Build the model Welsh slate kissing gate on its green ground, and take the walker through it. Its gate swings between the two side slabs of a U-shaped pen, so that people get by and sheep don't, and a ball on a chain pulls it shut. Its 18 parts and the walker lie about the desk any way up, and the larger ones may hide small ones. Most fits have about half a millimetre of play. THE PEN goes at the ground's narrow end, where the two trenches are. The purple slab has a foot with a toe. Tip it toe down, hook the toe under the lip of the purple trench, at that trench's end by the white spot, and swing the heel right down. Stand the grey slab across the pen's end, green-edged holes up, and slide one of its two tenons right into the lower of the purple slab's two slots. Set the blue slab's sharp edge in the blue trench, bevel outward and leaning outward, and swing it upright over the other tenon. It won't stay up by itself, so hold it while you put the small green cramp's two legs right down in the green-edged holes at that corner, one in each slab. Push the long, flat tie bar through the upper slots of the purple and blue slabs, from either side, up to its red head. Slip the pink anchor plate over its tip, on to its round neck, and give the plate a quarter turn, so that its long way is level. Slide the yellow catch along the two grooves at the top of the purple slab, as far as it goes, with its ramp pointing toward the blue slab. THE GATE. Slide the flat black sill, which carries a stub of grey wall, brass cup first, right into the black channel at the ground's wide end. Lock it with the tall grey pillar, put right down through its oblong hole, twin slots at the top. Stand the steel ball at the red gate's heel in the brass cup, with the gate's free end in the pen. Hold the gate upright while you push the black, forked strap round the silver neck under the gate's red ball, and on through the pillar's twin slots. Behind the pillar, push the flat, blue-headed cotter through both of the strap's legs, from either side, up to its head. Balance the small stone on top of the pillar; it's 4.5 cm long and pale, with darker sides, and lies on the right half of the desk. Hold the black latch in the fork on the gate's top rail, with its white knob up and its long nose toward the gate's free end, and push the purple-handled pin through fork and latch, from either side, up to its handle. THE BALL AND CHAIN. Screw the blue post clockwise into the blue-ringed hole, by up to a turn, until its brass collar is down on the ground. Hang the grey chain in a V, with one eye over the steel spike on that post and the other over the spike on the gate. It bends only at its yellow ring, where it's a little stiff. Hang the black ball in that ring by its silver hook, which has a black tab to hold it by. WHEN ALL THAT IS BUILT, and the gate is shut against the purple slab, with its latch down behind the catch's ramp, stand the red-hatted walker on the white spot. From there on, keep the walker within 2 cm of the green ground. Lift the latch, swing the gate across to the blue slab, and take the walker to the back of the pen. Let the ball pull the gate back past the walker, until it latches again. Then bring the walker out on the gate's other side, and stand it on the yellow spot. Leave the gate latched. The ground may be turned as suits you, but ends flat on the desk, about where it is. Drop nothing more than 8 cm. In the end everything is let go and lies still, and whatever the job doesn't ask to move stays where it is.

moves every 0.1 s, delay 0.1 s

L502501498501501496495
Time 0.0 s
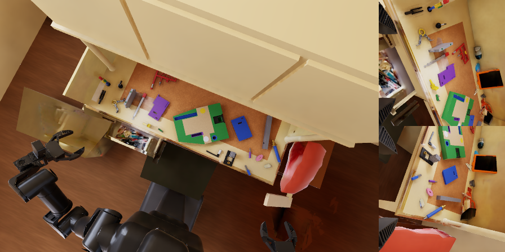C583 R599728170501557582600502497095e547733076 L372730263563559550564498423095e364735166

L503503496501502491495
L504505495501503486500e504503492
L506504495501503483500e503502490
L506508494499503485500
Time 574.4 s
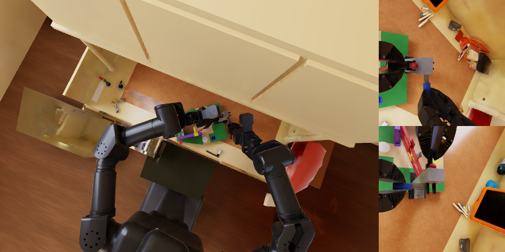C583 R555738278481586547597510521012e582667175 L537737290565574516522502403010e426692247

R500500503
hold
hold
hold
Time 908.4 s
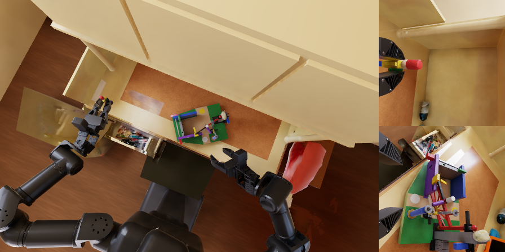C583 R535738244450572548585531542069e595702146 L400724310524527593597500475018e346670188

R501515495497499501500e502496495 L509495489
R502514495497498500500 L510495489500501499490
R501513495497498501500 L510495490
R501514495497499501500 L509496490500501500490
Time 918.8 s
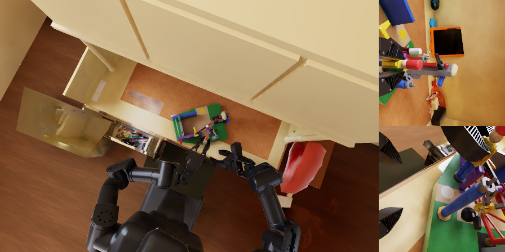C583 R536771239438574525575547546069e592708151 L525745263550525583585500448018e411748211

L501507499
L501507499
L501506499
L501505499
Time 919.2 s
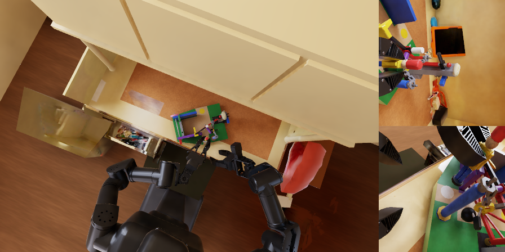C583 R536771239438574525575547546069e592708151 L525747263551525583585500448018e411748211

L501505499
L501505499
L501505499
L501505499
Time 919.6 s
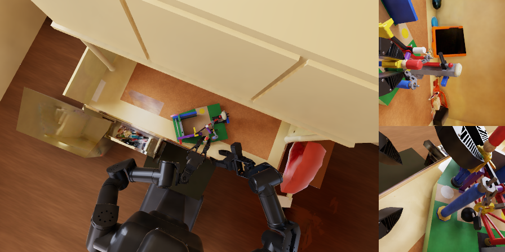C583 R536771239438574525575547546069e592708151 L525748264550525583585500448018e410748211

L501505498
L501505498
L501505498
L501505499
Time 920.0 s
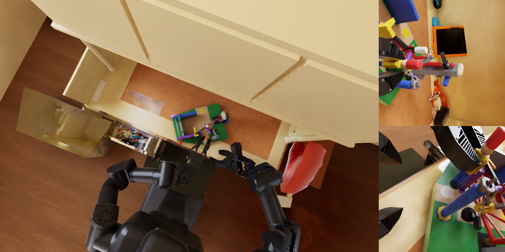C583 R536771239438574525575547546069e592708151 L525749264550525583585500448018e410748211

L501504499
L501504499
L501504498
L501504498
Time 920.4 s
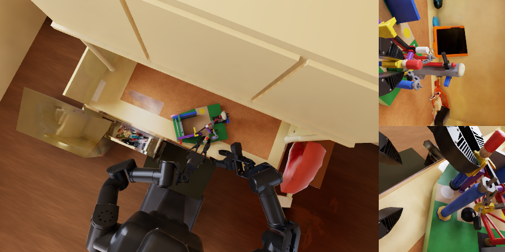C583 R536771239438574525575547546069e592708151 L526750264550525583585500448018e410748210

L501503498
L501502499
L501501498
L501501498
hold
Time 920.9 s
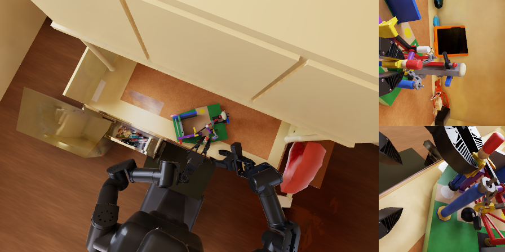C583 R536771239438574525575547546069e592708151 L526751264551525583585500448018e410749210

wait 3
L500503500
L500505500
L500506501
L500505501499499501490
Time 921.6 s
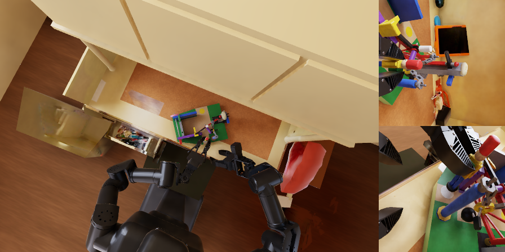C583 R536771239438574525575547546069e592708151 L526752263551525582585500448018e410749210

L500505501
L500504500
L500504501
L500502500
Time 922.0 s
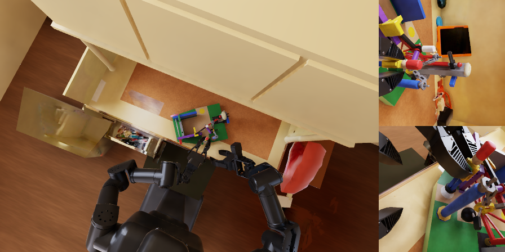C583 R536771239438574525575547546069e592708151 L526754263550526583586500448018e411749209

L500502500
L500503500
L500504501
L500504501
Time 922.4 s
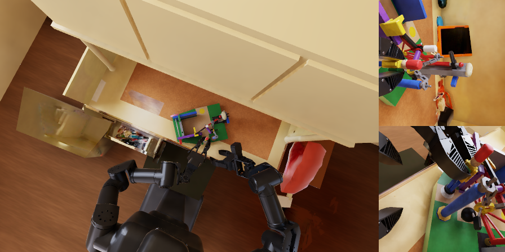C583 R536771239438574525575547546069e592708151 L526755263550526583586500448018e411749209

L500504500
L500503500
L500503500
L500503500
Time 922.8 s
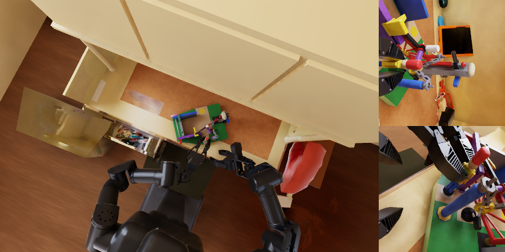C583 R536771239438574525575547546069e592708151 L526756263550526583586500448018e411750209

L500504500
L500502500
hold
hold
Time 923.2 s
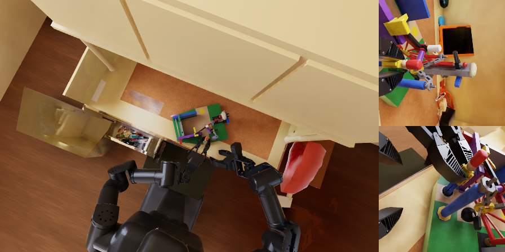C583 R536771239438574525575547546069e592708151 L526757263550526583586500448018e411750208

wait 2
L500500501499500501514
L500500501499500501510
L500499501500500500508
L500499501
hold
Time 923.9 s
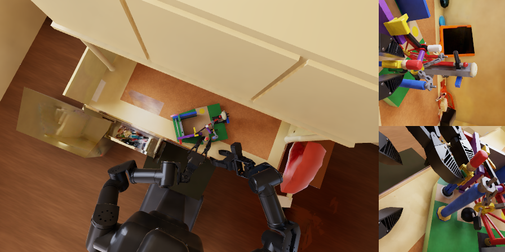C583 R536771239438574525575547546069e592708151 L526757263550527582586500448027e411750208

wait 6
L496499495
L493497490
L494498488
L495499488
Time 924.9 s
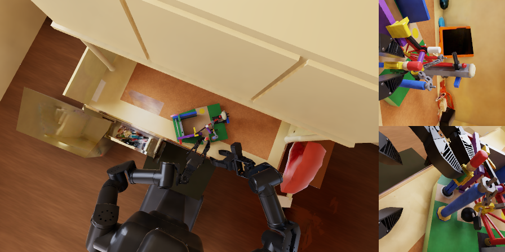C583 R536771239438574525575547546069e592708151 L525756262549527583586500449027e409750208

L493499487
L492498486
L493498486
L493498486
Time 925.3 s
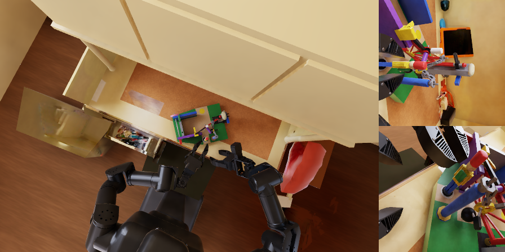C583 R536771239438574525575547546069e592708151 L522755257549527583586500449027e407750207

L493498487499501501500
L493498487497503503500
L493497488496503504500e495502493
L492495489496503504500e497503492
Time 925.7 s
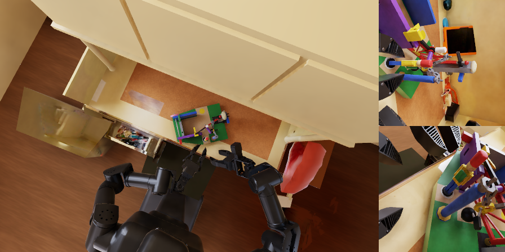C583 R536771239438574525575547546069e592708151 L519754252551531580584501446027e404750206

L492496487494503504500
L493495491496503504500
L493492493495504505500
L492490494493505507500e508501501
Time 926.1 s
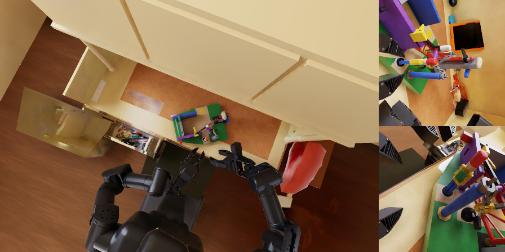C583 R536771239438574525575547546069e592708151 L516753247552541575581503442027e404750205

L492486496494505507500e513502501
L494487502494504506500
L497486509494504506500
L498485513494504507500
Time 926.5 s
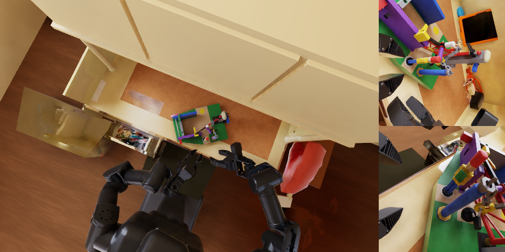C583 R536771239438574525575547546069e592708151 L514750245553555565575505435027e409749208

L499488510496503504500
L501491512498502502500
L501494512497502504500
L501492516497502505500e491462542
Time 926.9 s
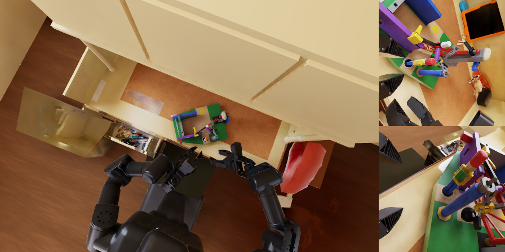C583 R536771239438574525575547546069e592708151 L514746248552563558572504430027e413744217

L502491517498502505500
L503492514497502504500
L502493515497502504500
L502494516497502504500e498471521
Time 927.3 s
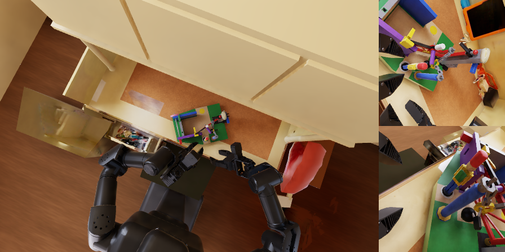C583 R536771239438574525575547546069e592708151 L515743253550569552569505427027e411731230

L503495515497502503500e496469522
L502494516499502503500
L503495515498502504500
L504496514497502504500e502472515
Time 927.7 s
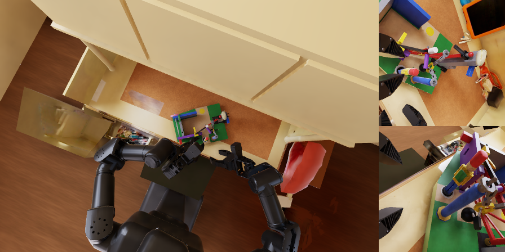C583 R536771239438574525575547546069e592708151 L516741259548574547566505425027e411721237

L505495514497502503500e500469515
L502495517498501504500
L502496513499501503500
L503497511498502502500
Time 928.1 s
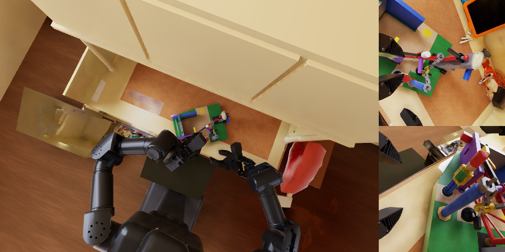C583 R536771239438574525575547546069e592708151 L517740265546578543563505423027e413711242

L504499510497502503500e503477508
L504499512498501503500e504474509
L502498512499501503500
L502500510498501503500
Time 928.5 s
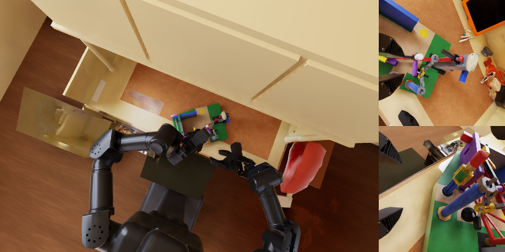C583 R536771239438574525575547546069e592708151 L519739268544581538561504421027e415704245

L503499508498502502500
L503499507498501502500
L502499507499501502500
L502500505499501502500e504488503
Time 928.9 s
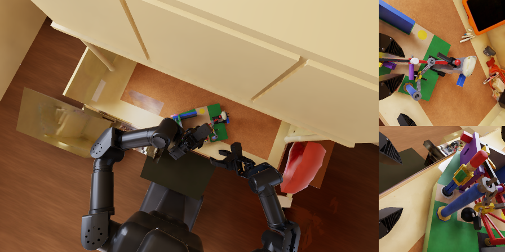C583 R536771239438574525575547546069e592708151 L520739272543583535559504419027e418700246

L502500505e503489502
L501500505499500501500
L501501504
L502501503500501501500
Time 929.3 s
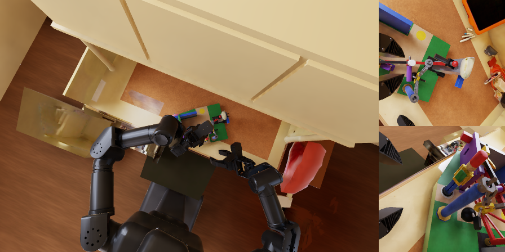C583 R536771239438574525575547546069e592708151 L520739274542585533558503419027e419697247

L502502502
L502502503499501501500
L502502503
L502501503
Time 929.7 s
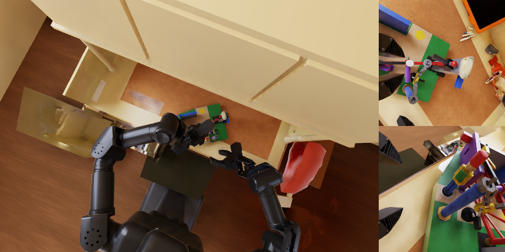C583 R536771239438574525575547546069e592708151 L521739275541585532557503418027e421696247

L501502502
L501502502
L502502503499500501500
L502502502
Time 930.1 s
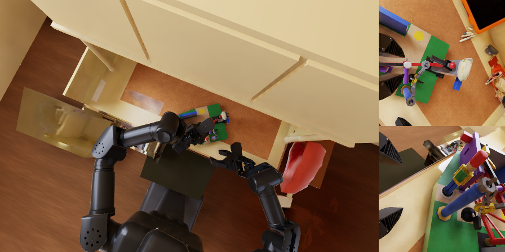C583 R536771239438574525575547546069e592708151 L522740276541586532557503418027e422696247

L502502502
L502502502500501501500
L501502502
hold
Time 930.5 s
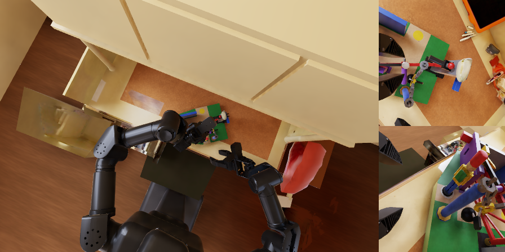C583 R536771239438574525575547546069e592708151 L522740277540586531557503418027e423695247

hold
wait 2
R498496496
R496492492
R496489490
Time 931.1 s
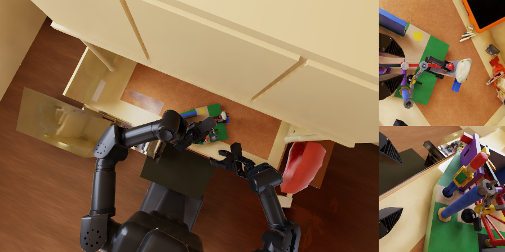C583 R536770239438574525575547546069e592708150 L522740277540586531557503418027e424695247

R497491492
R497491492
R496490491
R496489490
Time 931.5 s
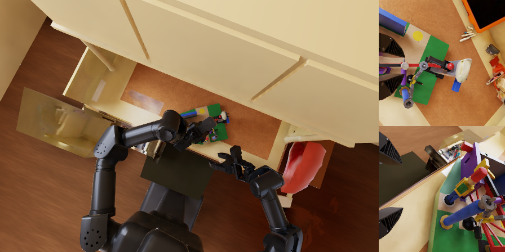C583 R534766235438574525575547546069e594707147 L522740277540586531556503418027e424695247

R496489490
R496490490
R497492492
R497492492
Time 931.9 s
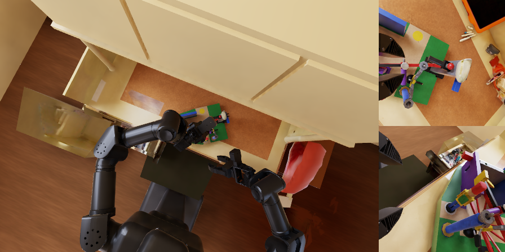C583 R533762231438574525575547546069e595705145 L522740277540586531556503418027e424695247

R496490491
R496491492
R498495495
R500498498
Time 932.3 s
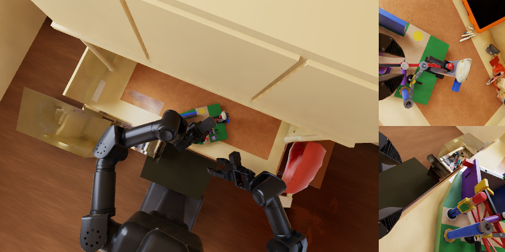C583 R531759229438574525575547546069e595704143 L522740277540586531556503418027e424695247

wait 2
R500499501e500500500
R498497505502501498500e500499501
R496494511505502496500e500498502
R492490515508502495500e500497503
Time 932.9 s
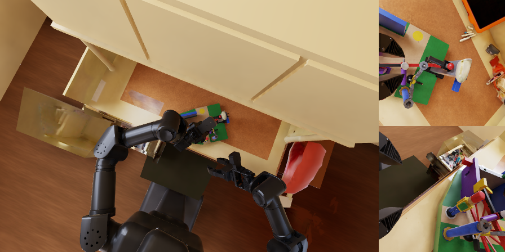C583 R531758230440575527577545546069e596704143 L522740277540586531556503418027e424695247

R491486518509503494500e500497504
R490483520510504494500e500496506
R490480521511505493500e500496506
R491478519510507493500e500495506
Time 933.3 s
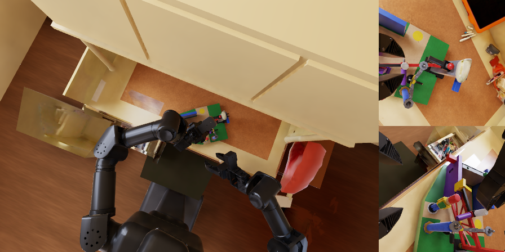C583 R529753238450576541584531545069e596702145 L522740277540586531556503418027e424695247

R491475518510508493500e500495507
R493475515510508493500e500494507
R494475511509508493500e500494507
R497477508507509493500e500494507
